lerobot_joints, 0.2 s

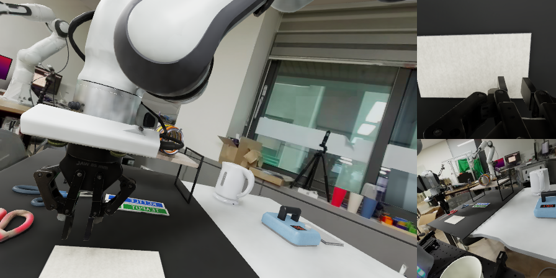R joints 19 30 25 -123 -27 146 71, 395 381 73, 0 -7 -100, 13 99 -7, 25. Camera 50 397 264, 88 -47 0, -44 -84 30
{"j1.pos": 18.6, "j2.pos": 29.6, "j3.pos": 24.9, "j4.pos": -123.4, "j5.pos": -26.7, "j6.pos": 145.6, "j7.pos": 70.7, "grip.pos": 28}

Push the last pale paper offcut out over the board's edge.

{"j1.pos": 20.9, "j2.pos": 33.7, "j3.pos": 24.8, "j4.pos": -118.8, "j5.pos": -27.9, "j6.pos": 144.4, "j7.pos": 70.0, "grip.pos": 28}
